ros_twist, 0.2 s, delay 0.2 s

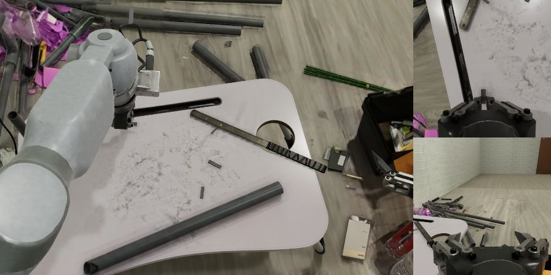R 540 -347 129, 93 24 -26, 25 -97 1, 97. L 724 136 25, 22 -1 -98, -96 19 -22, 7. Camera 138 68 981, 48 -8 -87, -16 -99 0

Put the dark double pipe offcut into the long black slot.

right_twist: {linear: {x: 0.000, y: 0.000, z: 0.000}, angular: {x: 0.00, y: 0.00, z: 0.00}}
right_gripper: {position: 0.097}
left_twist: {linear: {x: 0.033, y: -0.005, z: -0.031}, angular: {x: 0.00, y: -0.09, z: 0.17}}
left_gripper: {position: 0.000}
